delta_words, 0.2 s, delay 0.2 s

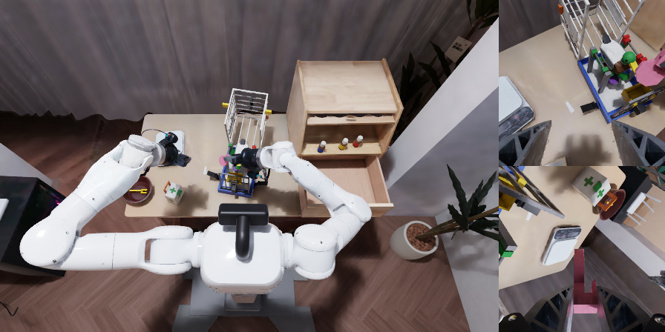R -73 980 573, -79 54 30, -61 -61 -51, 19. L -242 941 553, 36 81 46, 82 -4 -57, 52. Camera 1274, 1 88 48, 100 -1 0

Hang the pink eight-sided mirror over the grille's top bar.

R right 11 down 8 away 5 tipaway 14 ccw 17 tipright 16 close 19 L left 33 up 9 away 1 ccw 4 tipleft 2 open 1
